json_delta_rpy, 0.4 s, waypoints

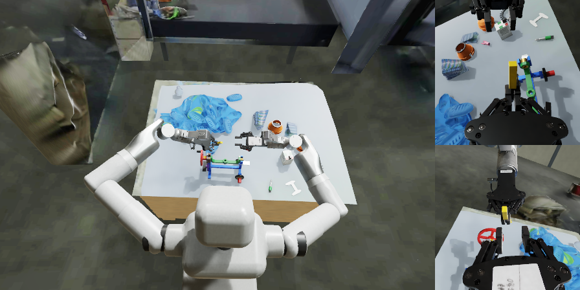R 450 -67 331, 3 100 -3, 94 -2 34, 27. L 456 35 292, 10 -87 -48, -94 8 -33, 4. Camera -122 19 1243, 51 1 -86, 3 -100 1

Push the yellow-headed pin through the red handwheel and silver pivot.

{"right": {"grip": 0.36}, "left": {"position": {"x": 4.8, "y": -11.5, "z": 6.1}, "rotation": {"roll": -1.9, "pitch": 0.4, "yaw": 1.0}, "grip": 0.00}}
